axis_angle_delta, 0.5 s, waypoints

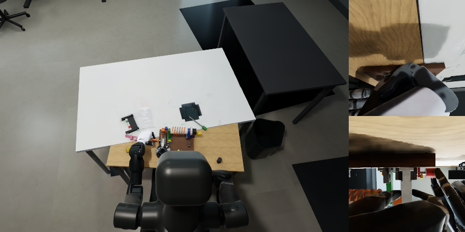R 440 96 57, 97 -1 -24, 1 100 1, 15, tips -22 108 163, -23 145 179, -27 98 112, -47 103 114, -64 103 107. L 486 153 27, 2 -68 -73, 100 -3 5, 19, tips 47 112 157, 49 156 162, 42 111 103, 62 113 95, 77 117 89. Camera -90 27 1272, 52 -1 -85, -1 -100 0

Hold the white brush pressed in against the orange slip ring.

right position: 0.3 -0.4 -0.6; rotation: -0.71 0.41 -0.57 2.0; gripper: 0.0; thumb: 0.0 0.0 0.0; index: 0.0 0.0 0.0; middle: 0.0 0.0 0.0
left position: -0.4 -1.6 0.5; rotation: -0.14 0.98 -0.12 7.9; gripper: 0.0; thumb: 0.0 0.0 0.0; index: 0.0 0.0 0.0
